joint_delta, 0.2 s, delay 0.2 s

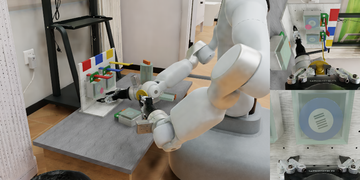R joints -32 85 -44 56 50 13 51, 663 21 285, 96 -1 -28, -2 -100 0, 93. L joints 84 -21 6 -93 -124 15 52, 364 213 411, 66 -75 0, 0 0 100, 19. Camera -23 1165 877, 36 -85 -38, -92 -39 0

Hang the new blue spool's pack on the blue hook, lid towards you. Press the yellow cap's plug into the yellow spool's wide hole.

R471459485611478473570490 L500500500500500500500486
